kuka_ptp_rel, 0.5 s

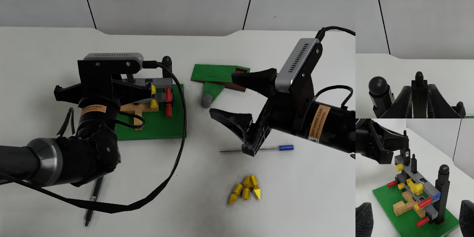R joints 6 83 -31 -73 -53 39, 298 -96 235, 48 83 -28, 87 -50 1, 69. L joints -48 102 -42 -65 -53 31, 386 119 189, 94 5 -33, 5 -100 -2, 11. Camera 11 -14 700, 47 0 -89, 1 -100 0

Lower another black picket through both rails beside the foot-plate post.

R: GRIP(70.2)
L: PTP_REL {A1 0.01, A2 2.65, A3 0.66, A4 2.16, A5 -1.46, A6 -3.67}
L: GRIP(0.0)
